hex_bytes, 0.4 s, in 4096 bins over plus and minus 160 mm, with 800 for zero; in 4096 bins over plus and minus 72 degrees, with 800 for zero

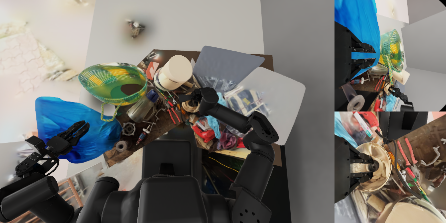R 192 893 209, 0 100 0, -12 0 99, 28. L -422 614 26, 36 58 74, 90 -2 -43, 21. Camera 967, 0 99 15, 100 0 0

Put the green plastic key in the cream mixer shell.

A027D344C7E58CB7D8BAB800800800800800800CF1
